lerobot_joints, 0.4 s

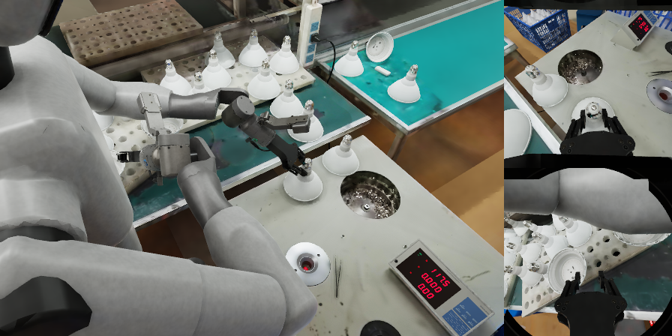R joints 48 15 -89 -110 76 43 -6, 121 225 209, -27 76 -59, 91 1 -41, 37. L joints -28 26 44 -78 -27 32 -18, 543 51 94, 54 -56 -63, -72 -69 0, 33. Camera 114 -396 811, 32 56 -77, 87 -50 0
{"right_j1.pos": 47.7, "right_j2.pos": 14.7, "right_j3.pos": -89.2, "right_j4.pos": -109.9, "right_j5.pos": 75.7, "right_j6.pos": 43.3, "right_j7.pos": -6.1, "right_grip.pos": 51, "left_j1.pos": -28.2, "left_j2.pos": 26.5, "left_j3.pos": 43.8, "left_j4.pos": -77.7, "left_j5.pos": -27.3, "left_j6.pos": 31.8, "left_j7.pos": -18.0, "left_grip.pos": 45}

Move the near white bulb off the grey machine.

{"right_j1.pos": 47.7, "right_j2.pos": 32.2, "right_j3.pos": -85.7, "right_j4.pos": -116.9, "right_j5.pos": 72.4, "right_j6.pos": 44.5, "right_j7.pos": -3.4, "right_grip.pos": 52, "left_j1.pos": -27.5, "left_j2.pos": 31.4, "left_j3.pos": 40.5, "left_j4.pos": -90.5, "left_j5.pos": -30.6, "left_j6.pos": 40.0, "left_j7.pos": -17.7, "left_grip.pos": 0}
